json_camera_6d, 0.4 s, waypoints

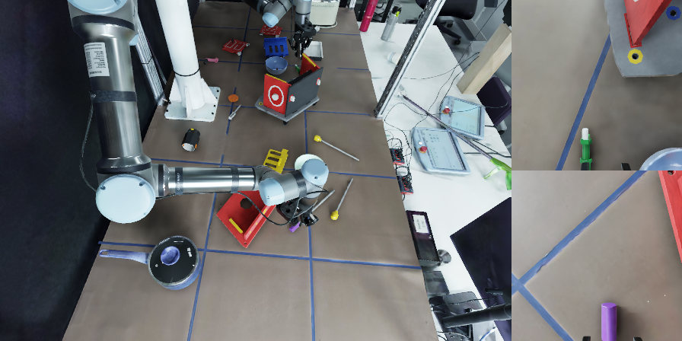R 155 180 1015, -3 58 81, -67 -61 42, 41. L 244 -656 1532, 3 64 77, -96 23 -15, 30. Camera 1024, 1 -57 -82
{"right": {"position": [0.155, 0.180, 1.015], "rotation": [-0.740, 0.531, -0.413, -0.672, -0.614, 0.415], "gripper": 0.041}, "left": {"position": [0.244, -0.656, 1.532], "rotation": [0.278, 0.736, -0.618, -0.960, 0.235, -0.153], "gripper": 0.030}}

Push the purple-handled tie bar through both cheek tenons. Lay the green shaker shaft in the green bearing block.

{"right": {"position": [0.155, 0.180, 1.014], "rotation": [-0.740, 0.531, -0.413, -0.672, -0.613, 0.415], "gripper": 0.040}, "left": {"position": [0.250, -0.666, 1.565], "rotation": [0.279, 0.756, -0.591, -0.960, 0.231, -0.158], "gripper": 0.030}}
